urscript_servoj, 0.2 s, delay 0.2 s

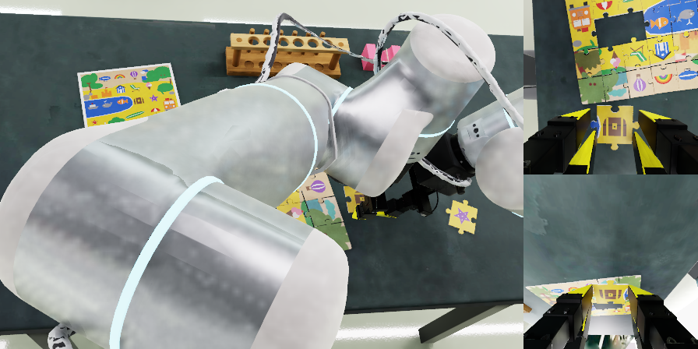R joints 45 -38 -31 122 18 61 93, 536 -136 71, -1 51 -86, -100 -1 0, 50. L joints -48 -74 34 84 6 40 -126, 535 -103 75, 0 0 -100, 100 1 0, 63. Camera 145 206 850, 48 -16 -86, -7 -99 15
servoj([0.7844, -0.6648, -0.5470, 2.1208, 0.3144, 1.0597, 1.6252]) # right
rq_move(106) # right
servoj([-0.8441, -1.2901, 0.6011, 1.4691, 0.1086, 0.7032, -2.2037]) # left
rq_move(65) # left

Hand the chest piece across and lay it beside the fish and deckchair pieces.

rq_move(124) # right
servoj([-0.8354, -1.2976, 0.6028, 1.4703, 0.1096, 0.7121, -2.2027]) # left
rq_move(68) # left
